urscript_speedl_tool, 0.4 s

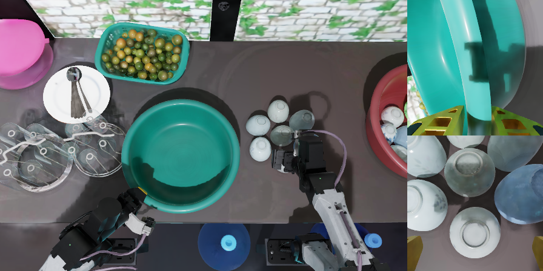R 286 979 265, 2 84 54, 100 0 -4, 93. L -185 966 134, 49 64 59, -41 77 -49, 20. Camera 1084, 0 95 32, 100 0 0

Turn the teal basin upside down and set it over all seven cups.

speedl(in_tool([-0.010, 0.151, -0.207, -0.03, -0.10, 0.20]), a=5) # right
rq_move(0) # right
speedl(in_tool([0.013, -0.123, -0.074, 0.48, 0.04, 0.03]), a=5) # left
rq_move(255) # left
